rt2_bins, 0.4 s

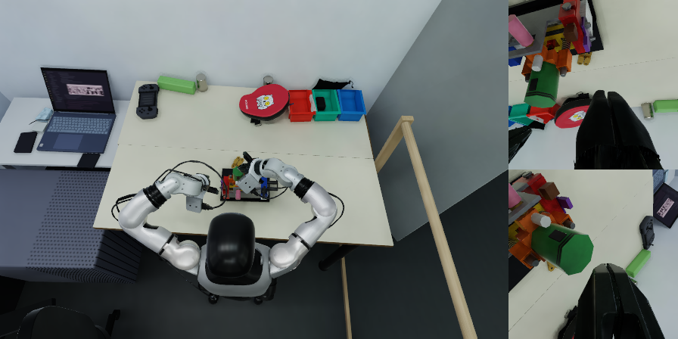R 324 5 244, 33 65 -69, 30 62 73, 0. L 266 114 240, 48 -11 -87, 23 97 0, 0. Camera -155 -40 1126, 48 0 -88, 3 -100 2

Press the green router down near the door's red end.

0 128 131 117 126 130 128 255 128 128 129 128 127 129 255
